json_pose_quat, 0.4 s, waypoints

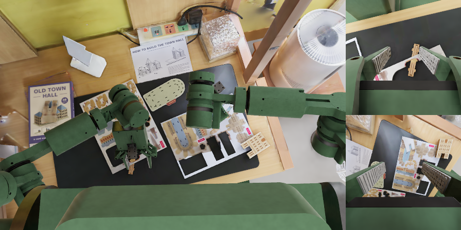R 372 -112 161, 13 -16 -98, -81 -58 -2, 83. L 195 122 31, -44 -6 -90, -3 100 -6, 68. Camera 69 10 1160, 26 -1 -97, -2 -100 0
{"right": {"position": [0.372, -0.112, 0.161], "rotation": [0.040, 0.883, -0.457, 0.097], "gripper": 0.083}, "left": {"position": [0.195, 0.122, 0.031], "rotation": [0.227, 0.009, -0.973, 0.031], "gripper": 0.068}}

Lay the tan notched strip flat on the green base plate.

{"right": {"position": [0.372, -0.112, 0.162], "rotation": [0.041, 0.883, -0.457, 0.097], "gripper": 0.085}, "left": {"position": [0.211, 0.148, 0.035], "rotation": [0.226, -0.105, -0.968, -0.024], "gripper": 0.070}}
